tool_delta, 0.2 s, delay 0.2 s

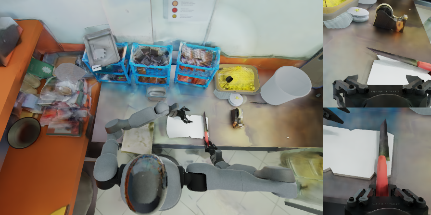R 363 1272 192, -6 70 72, 100 0 9, 25. L 247 1221 380, 82 58 1, 14 -19 -97, 102. Camera 1289, 0 94 35, 100 0 0

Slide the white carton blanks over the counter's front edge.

R506500497500498499484 L493499543500498501500
